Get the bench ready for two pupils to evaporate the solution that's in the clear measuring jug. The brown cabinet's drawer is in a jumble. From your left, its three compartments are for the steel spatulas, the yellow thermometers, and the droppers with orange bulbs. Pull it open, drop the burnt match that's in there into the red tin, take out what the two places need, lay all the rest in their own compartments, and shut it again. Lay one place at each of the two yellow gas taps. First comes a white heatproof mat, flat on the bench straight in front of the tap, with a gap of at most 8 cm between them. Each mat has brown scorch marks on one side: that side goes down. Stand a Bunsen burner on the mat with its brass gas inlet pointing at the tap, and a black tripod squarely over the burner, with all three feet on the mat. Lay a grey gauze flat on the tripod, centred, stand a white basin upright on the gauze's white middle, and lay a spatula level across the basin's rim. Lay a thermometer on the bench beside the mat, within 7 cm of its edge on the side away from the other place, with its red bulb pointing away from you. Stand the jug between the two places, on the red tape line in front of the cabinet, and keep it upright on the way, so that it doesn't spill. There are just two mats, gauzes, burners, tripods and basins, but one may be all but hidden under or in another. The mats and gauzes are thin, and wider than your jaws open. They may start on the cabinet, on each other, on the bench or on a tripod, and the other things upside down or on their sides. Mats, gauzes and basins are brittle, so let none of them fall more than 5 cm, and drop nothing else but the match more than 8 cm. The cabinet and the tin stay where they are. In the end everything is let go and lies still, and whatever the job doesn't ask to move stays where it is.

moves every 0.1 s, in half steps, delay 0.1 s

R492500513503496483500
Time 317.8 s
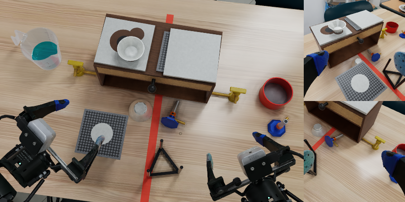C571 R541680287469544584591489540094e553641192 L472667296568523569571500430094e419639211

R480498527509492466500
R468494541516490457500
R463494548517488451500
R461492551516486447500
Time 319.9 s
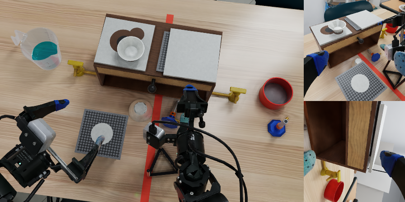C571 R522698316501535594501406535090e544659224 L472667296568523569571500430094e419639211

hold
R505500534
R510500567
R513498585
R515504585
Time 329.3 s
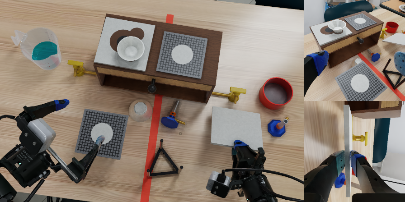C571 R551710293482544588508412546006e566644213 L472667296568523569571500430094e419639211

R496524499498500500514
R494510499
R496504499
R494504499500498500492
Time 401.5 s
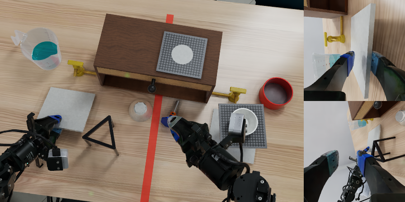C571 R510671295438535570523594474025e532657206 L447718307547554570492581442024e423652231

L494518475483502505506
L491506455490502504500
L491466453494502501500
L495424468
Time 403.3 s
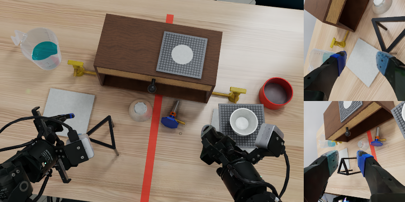C571 R533669290475554581569568475025e538649195 L467687298536564568538556427044e431649212

R578490480510494444500 L593486502483462468506
R578490480510490444500 L595492499481460467500
R580492478510484448500 L595506501481460467507
R581492477510480450500 L591522502481460467505e567516516
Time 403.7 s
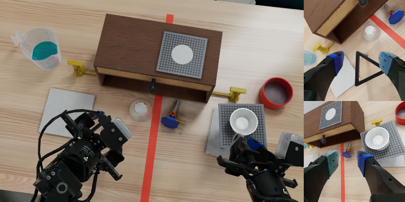C571 R548666286490553584592538487025e544643190 L486685299531565569569534436052e447655213

R554500484503490469500e516476485 L554522496487478482508e514512522
R552498486504486471500 L552548496488480486506
R533496491505486481500e515484494 L535540501492484489500e513508516
R523502494499498492500e508492497 L523522494493498495500e489508518
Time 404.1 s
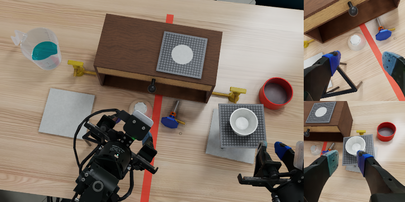C571 R559665284493551586598517498025e547638187 L497693298529568568583518447059e454657215

R502504498e502498500 Le474508518
Re500500500 Le478506516
Re500500500 Le480506515
Re500500500 Le480504515
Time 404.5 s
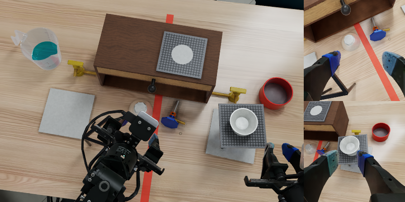C571 R559665283493552585598517498025e548637187 L497693298529568568583518447059e452658218

Re500500500 Le476504518
R533496491505488481500 L534540499492484489500
R533496491505488481500e514488496 L532540497492484489505e513508520
R521502495499498492500e508494499 L519524491493496495505e488508524
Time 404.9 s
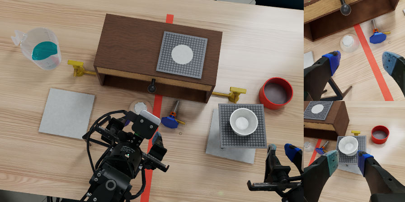C571 R563665282492551586599510503025e549637186 L502697297528569567587511452062e451659221

Re502500502 L496502503e471506525
Re502500500 L494502503e475506524
Re500500500 L497502496e477504522
R518498497502492490500 L524548498491486493500
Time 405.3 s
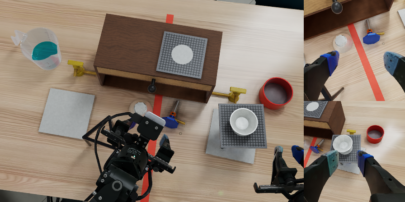C571 R563665282492551586599509504025e550636186 L501697298528568568587512452064e452660224

R533496493505486479500 L556588497485474480500
R531496493503494483500 L549590505486480486500
R512500496e514482496 L517572522492490499500e519510556
Re512484496 L498536525498494502500e495510547
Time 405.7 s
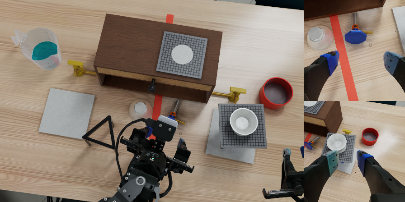C571 R567664281491549587599500511025e551635186 L512712300528570566593497464064e459661227

L492514511
L494504501
L492504499
L492504501
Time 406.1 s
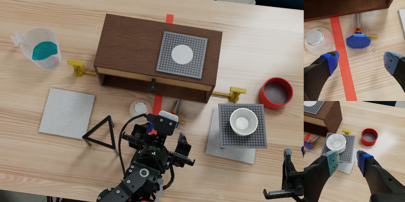C571 R567664281491550586599499511025e552633186 L512713301527570566593499463064e459662232

L492502501
L492504501
L494502501
hold
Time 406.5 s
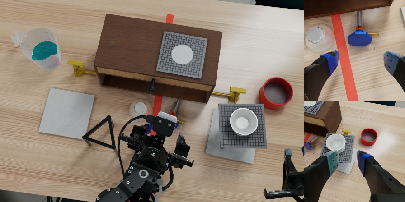C571 R567664281491550586599499510025e552633186 L511713301526571566593500464064e458662232

hold
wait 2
L507518519500502500500
L516536538500504500500
L518540538
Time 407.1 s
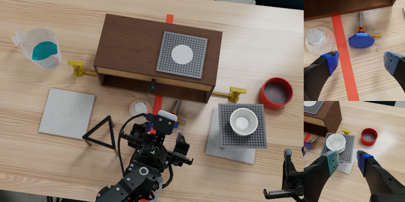C571 R567664281491550586599500510025e552633186 L512717304527570566592500462064e459662236

L513536530e514498550
L506522513498502500460e501500532
L501506504503504504460
L498504498500500502460
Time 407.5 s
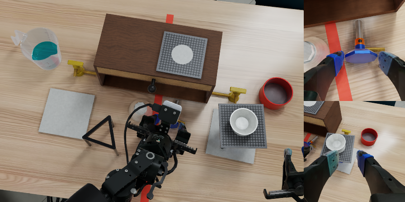C571 R567664281491550586599499510025e552633186 L514720309528570566593499462044e462662243

L500504498500500502460
L497504496500500502460
L497506494498500502460
L500480498
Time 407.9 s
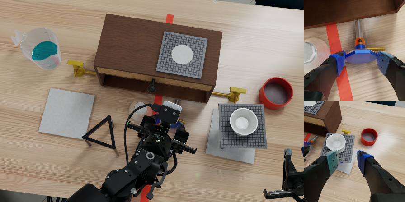C571 R567664281491550586599499510025e552633186 L514720309528570566592500462044e461662242

L498458498
L502444502
L507442507505502495490
L507462505505502495490e483502509
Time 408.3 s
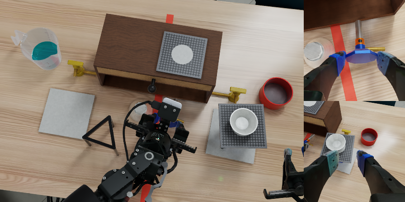C571 R567664281491550586599499510025e552633186 L513713309527571565592500462044e459662241

L505482503e489500510
L504494501
L505490507
L505492505
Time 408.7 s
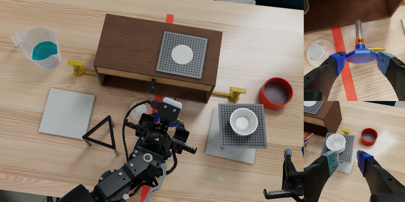C571 R567664281491550586599499510025e552633186 L513712308527571565592501461044e457662242

L505492503
L505494503
L502494502
hold
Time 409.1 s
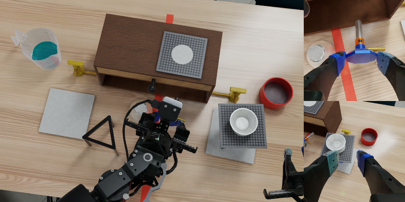C571 R567664281491550586599499510025e552633186 L514711308527570566592500461044e457662242

hold
hold
hold
R469498511495496517500 L485468494507508509490
R439496522491494532500 L470432490517518516490
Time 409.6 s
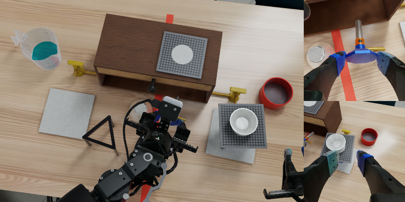C571 R566665281489551585599505510025e554633187 L513709308527570566591503459044e453662242

R408492532490490542500 L460396492533526515490
R393490539490488550500 L457384484539532516490
R387490540490486552506 L465398485544532507490
R387490540488486552506 L474414488548530497490e426476465
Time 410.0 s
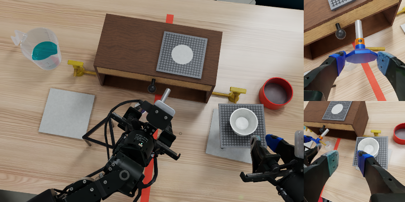C571 R546664289466550580591540514028e559637194 L504688307535554577581525446044e439660240

R386490538488488552505 L476434488549526492490e435472459
R389490539488488552500 L474444490549524490490
R389490539488488552500 L471444494551524490490
R391490539488488552500e437576564 L469444495549522490490
